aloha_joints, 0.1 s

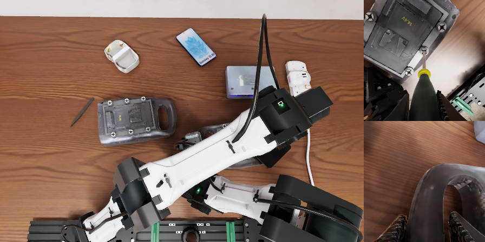R joints 66 101 37 -5 50 36, 244 -35 38, 79 -12 -61, 14 -92 36, 34. L joints -64 126 133 -89 3 -14, 199 -148 207, 2 -14 -99, -75 -66 8, 20. Camera 64 34 792, 33 -1 -94, 0 -100 1
[-1.114, 2.201, 2.319, -1.557, 0.055, -0.253, 0.22, 1.146, 1.763, 0.642, -0.080, 0.864, 0.632, 0.37]

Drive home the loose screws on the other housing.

[-1.118, 2.201, 2.234, -1.524, 0.029, 0.461, 0.00, 1.146, 1.763, 0.642, -0.080, 0.864, 0.632, 0.00]
